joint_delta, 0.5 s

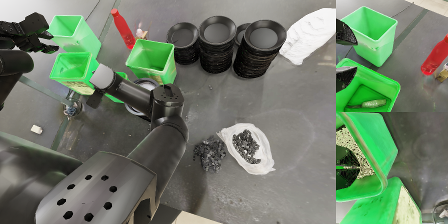R joints -49 -3 87 -74 53 3 49, 397 212 108, 28 43 -86, 18 85 49, 2. L joints -4 47 -9 -131 -72 68 -92, 436 417 338, 53 23 -82, -64 -53 -56, 38. Camera 108 -324 857, 27 26 -93, 30 -94 -18

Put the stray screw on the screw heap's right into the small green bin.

R500500501501500500498511 L500500500500500500500501
